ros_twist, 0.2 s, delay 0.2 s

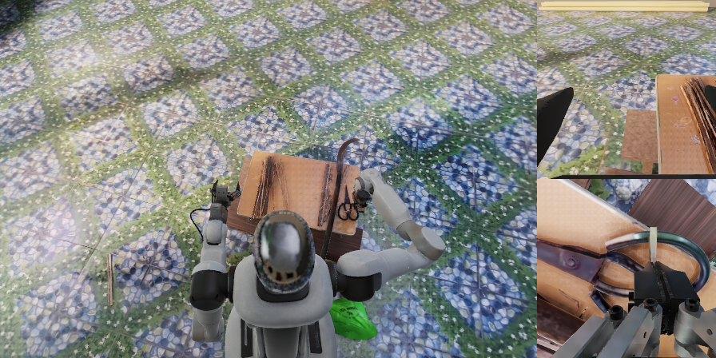R 442 -412 35, 0 0 -100, -96 -28 0, 3. L 539 212 210, 96 -14 -25, -15 -99 -1, 98. Camera -176 27 1479, 49 0 -87, -5 -100 -2

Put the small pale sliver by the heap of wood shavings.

right_twist: {linear: {x: 0.061, y: 0.070, z: 0.020}, angular: {x: -0.02, y: -0.04, z: 0.66}}
right_gripper: {position: 0.000}
left_twist: {linear: {x: 0.000, y: 0.000, z: 0.000}, angular: {x: 0.00, y: 0.00, z: 0.00}}
left_gripper: {position: 0.098}
